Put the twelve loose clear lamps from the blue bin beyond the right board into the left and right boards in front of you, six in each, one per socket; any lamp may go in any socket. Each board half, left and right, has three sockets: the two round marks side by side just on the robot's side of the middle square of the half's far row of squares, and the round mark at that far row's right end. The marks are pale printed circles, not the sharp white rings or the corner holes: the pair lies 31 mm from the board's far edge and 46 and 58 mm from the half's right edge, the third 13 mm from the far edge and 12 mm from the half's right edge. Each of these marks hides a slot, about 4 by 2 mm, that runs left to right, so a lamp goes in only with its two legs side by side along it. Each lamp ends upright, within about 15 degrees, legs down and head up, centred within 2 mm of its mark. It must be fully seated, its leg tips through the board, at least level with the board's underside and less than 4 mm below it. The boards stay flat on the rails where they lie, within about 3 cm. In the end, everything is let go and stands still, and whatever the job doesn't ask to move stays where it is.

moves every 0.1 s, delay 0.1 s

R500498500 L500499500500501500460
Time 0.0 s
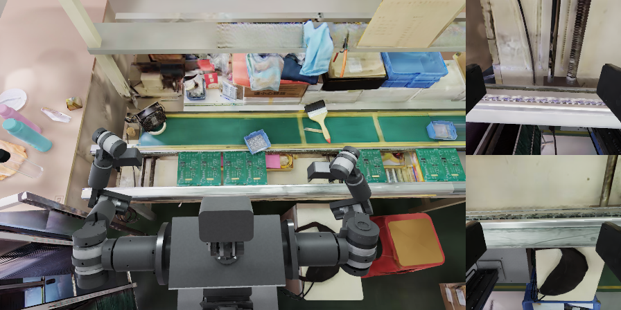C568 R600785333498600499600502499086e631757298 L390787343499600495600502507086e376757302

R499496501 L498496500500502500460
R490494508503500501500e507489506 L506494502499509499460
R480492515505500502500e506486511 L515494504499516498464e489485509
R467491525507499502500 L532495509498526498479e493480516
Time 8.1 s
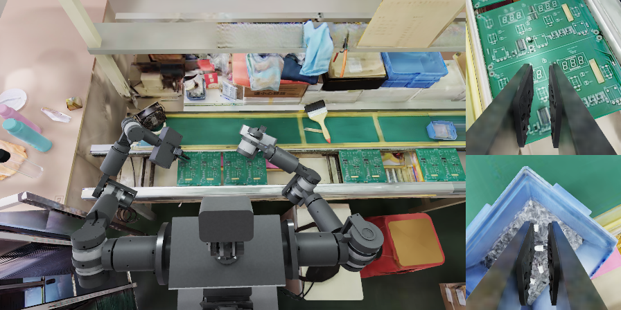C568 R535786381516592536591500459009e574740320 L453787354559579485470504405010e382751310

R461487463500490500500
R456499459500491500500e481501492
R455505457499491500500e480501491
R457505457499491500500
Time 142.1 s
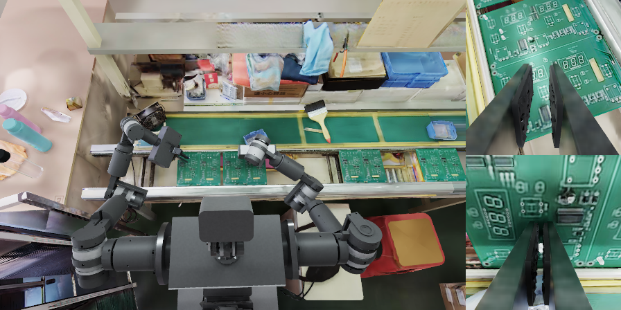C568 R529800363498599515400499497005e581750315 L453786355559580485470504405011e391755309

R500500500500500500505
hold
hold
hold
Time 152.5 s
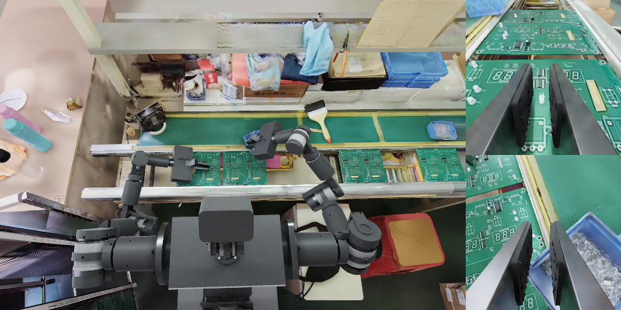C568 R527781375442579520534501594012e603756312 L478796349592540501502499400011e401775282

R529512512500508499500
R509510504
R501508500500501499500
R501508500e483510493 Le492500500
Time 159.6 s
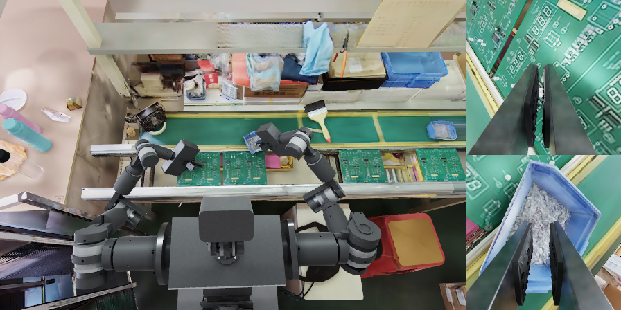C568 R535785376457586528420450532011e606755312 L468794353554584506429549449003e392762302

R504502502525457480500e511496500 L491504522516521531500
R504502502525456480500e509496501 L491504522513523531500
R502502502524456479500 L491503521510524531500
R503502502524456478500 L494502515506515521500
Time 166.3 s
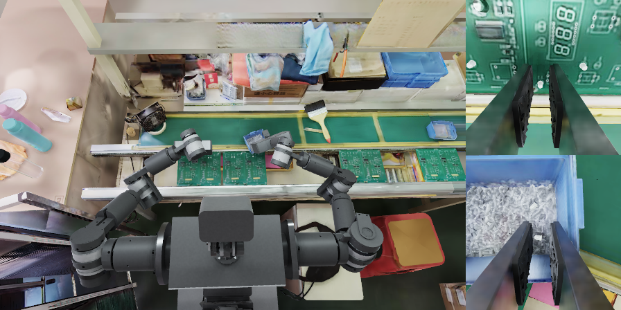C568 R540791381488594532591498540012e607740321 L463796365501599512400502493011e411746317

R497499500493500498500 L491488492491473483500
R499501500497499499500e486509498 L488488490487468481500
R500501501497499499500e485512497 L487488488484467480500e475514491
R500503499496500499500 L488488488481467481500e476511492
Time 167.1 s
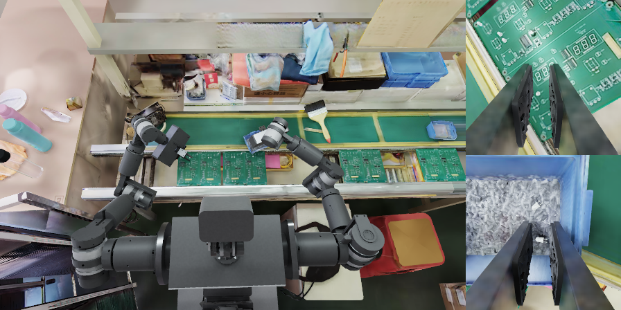C568 R540791382492598519591499542012e595737325 L454786356552585489458514410011e400755310

R500504500e491509496 L495500495486487493500
R499504499 L498502498493493497500e492502498
L500503500498498499500e491500499
L500502500
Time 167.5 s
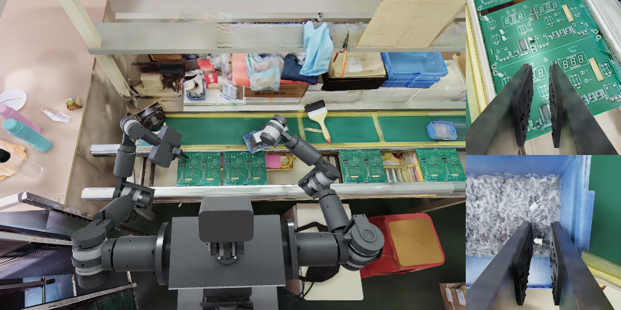C568 R540792382493598518591499542012e593738325 L453786355559579485470505405011e398757308

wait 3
R500501500
R499502501
R499505501
R500507500
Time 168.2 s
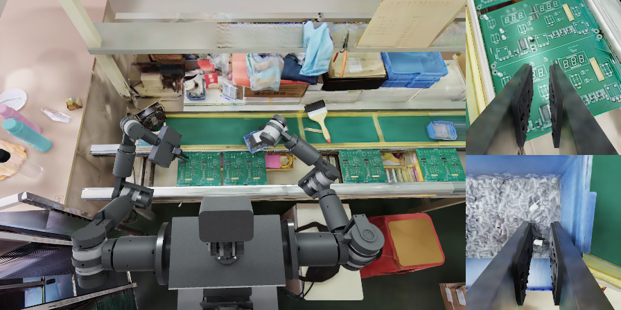C568 R540793382493598518591499542012e593738324 L453786355559579485470505405011e398757308

R500504500
hold
hold
hold
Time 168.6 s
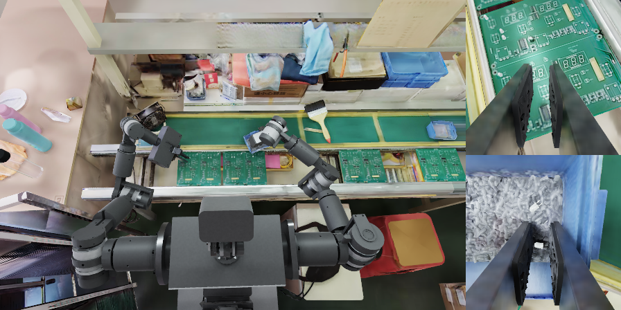C568 R540794382493598518591499542012e593738324 L453786355559579485470505405011e398757308

R500500500500500500495
R500500500500500500495
R500500500500500500495
R500501500500500500495
R500500500500500500495
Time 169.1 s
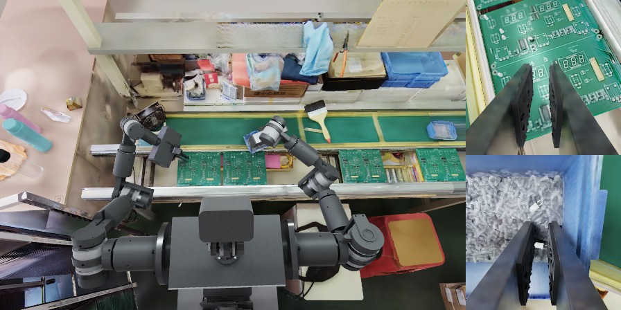C568 R540794382492598518591499542009e593738324 L453786355559579485470505405011e398757308

R500500500500500500508
hold
hold
hold
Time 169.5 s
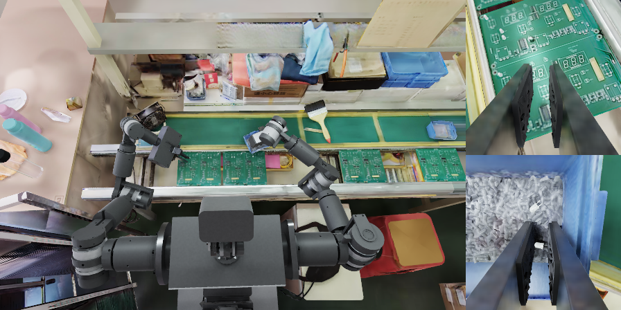C568 R540794382493598518591499542009e593738324 L453786355559579485470505405011e398757308

R500498500
R500497500
R500485500503501501500
R500473500504502501500
R485466492510505502500
R471463483516507502500e486515492
R457483474518506503500e475527484
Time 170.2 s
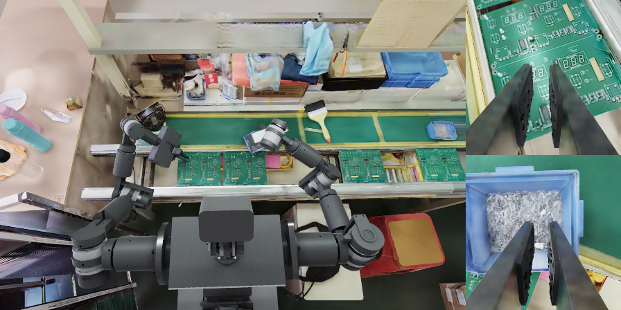C568 R534780379492594533593496535009e591740323 L453786355559579485470505405011e398757308

R449502470517507504500
R448511468517506505500
R449511469518506505500
R462518476516506505500
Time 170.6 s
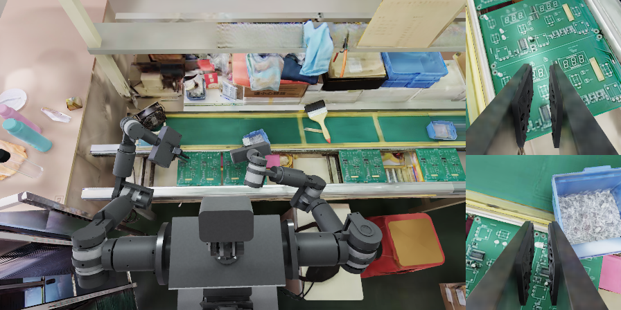C568 R514783366491581557597495523009e582751314 L453786355559579485470505405011e398757308

R474524484515505505500
R488525492513504504500e503514487
R495524496511503503500e508509492
R500520500509503503500
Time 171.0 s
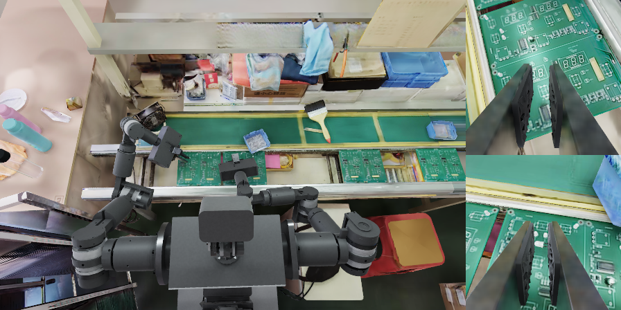C568 R506792361489568573599498517009e579758307 L453786355559579485470505405011e398757308

R500518500508502503500
R501512500505501501500
R500507500
R500503500
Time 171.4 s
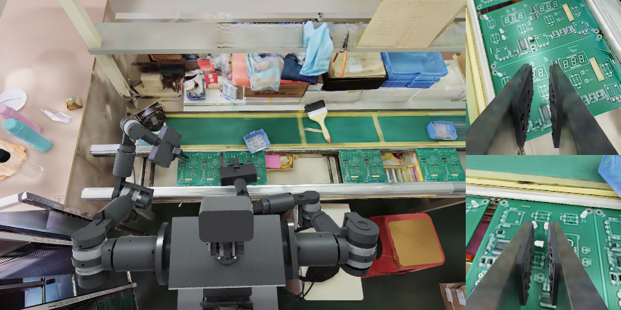C568 R506798361489562578599499515009e581761305 L453786355559579485470505405011e398757308

hold
hold
hold
hold
R500500500500500501514
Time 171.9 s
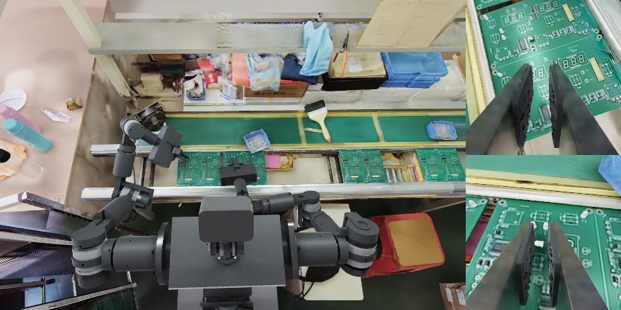C568 R506798361489562578599499515009e582761305 L453786355559579485470505405011e398757308

hold
R500500500500500500494
R500500500500500500489
hold
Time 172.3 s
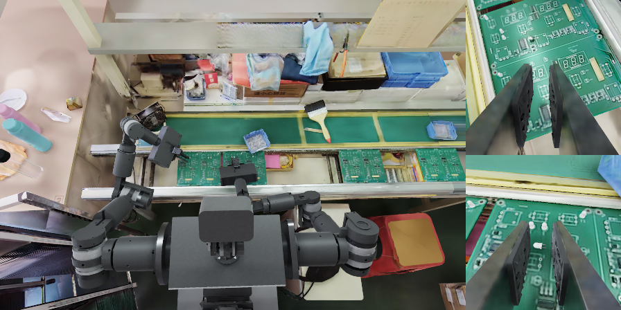C568 R507798361489562578599500515012e582761305 L453786355559579485470505405011e398757308

hold
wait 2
R500499500499500499500 L500498500
R500498500498500499500 L500497500499499499500
R499495500495500499500 L515498501499496495500
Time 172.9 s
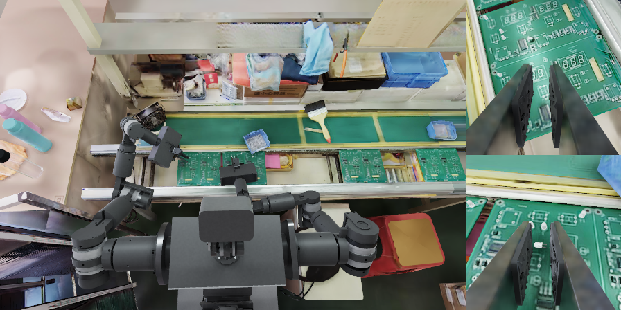C568 R507798361489563577599500514012e581760305 L453786355560579485470504405011e399758307

R499492500492500499500 L529500502499494492500
R499481499491497498500 L547506502498493489500
R499471499490494496500 L559510502497491486500
R512465508486488493500e507469530 L564512502496491485500e515516482
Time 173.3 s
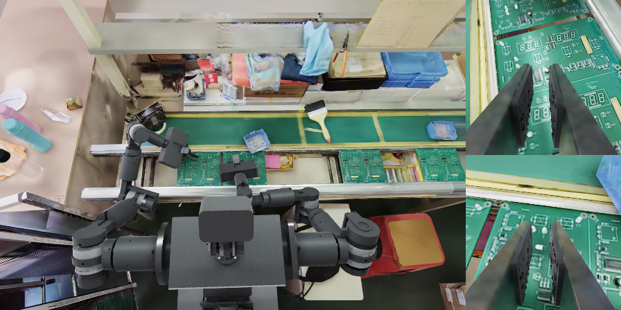C568 R507791361489573567598497519012e581755310 L471787357573568491482506402011e405762303

R524463515482483491500e518462535 L564512502496491485500e511513484
R540477526482483492500 L564512502495491484500
R549493531484484494500 L563512503495492484500
R553505533485485496500 L540508502497495490500e505503495
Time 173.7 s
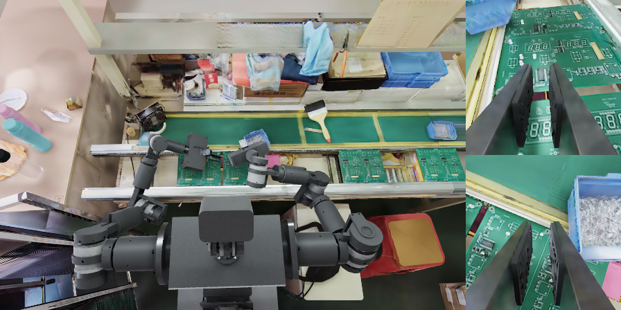C568 R518782369485588546590493542012e587744320 L494792358586552497494503400011e411766297

R551511532484484497500e528488507 L516504500498498496500e489501503
R532520519488488498500e512497501 L506503501499499498500
R512527506492492500500 L508502501499499498500
R503519501496496500500 L508503501499499498500
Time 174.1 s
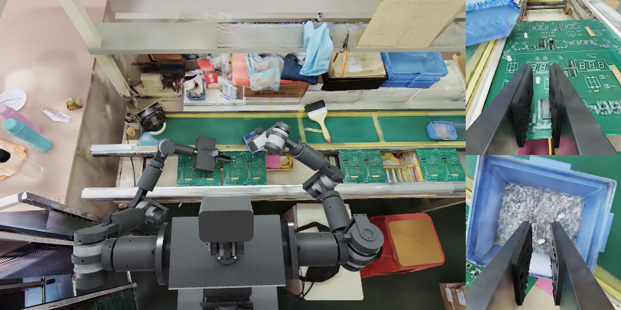C568 R534790379482596524578499562012e598740323 L503794359589545499499501400011e411767297

R501508500 L508503501499499498500e488499505
R499503500 L508502501499499497500e485498506
L507503502499499497500
L505503501
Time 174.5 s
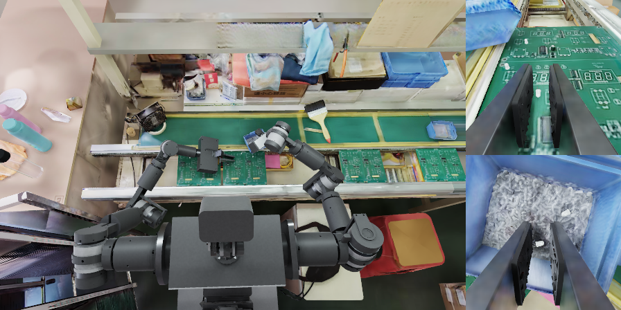C568 R535792379482596522578500562012e598741323 L506796360591541500500499400011e409767298

L501504500
L500502500e491499503
Le491499504
hold
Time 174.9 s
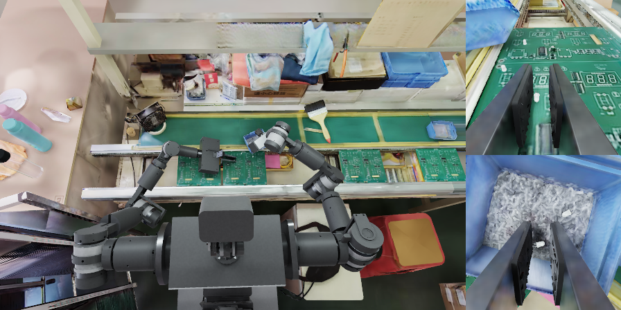C568 R535792379482596522578500562012e598741323 L507796359591541499500499400011e409766298

hold
hold
R500501500 L501501502
R499503500 L501502503
R499505500 L501503502
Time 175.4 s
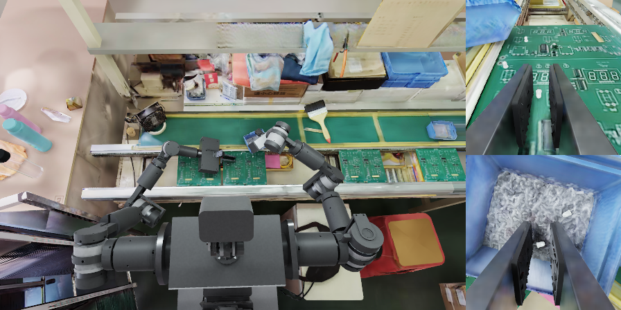C568 R535792379482596523578500562012e598741322 L507797360591541499500499400011e407766299

R500507500 L500505500e492498503
R500504500 L500503500e491499503
hold
hold
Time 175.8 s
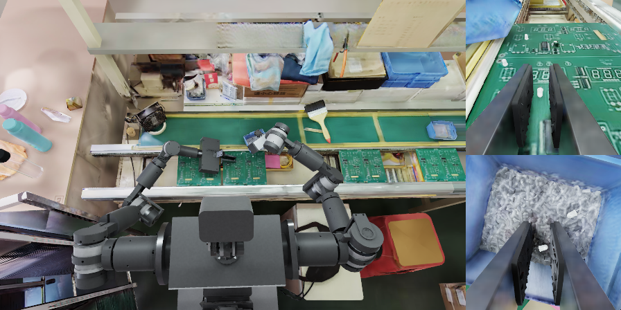C568 R534794379482596522578500562012e598742322 L507798360591541499500499400011e406765300

hold
hold
L498501500
L497501500
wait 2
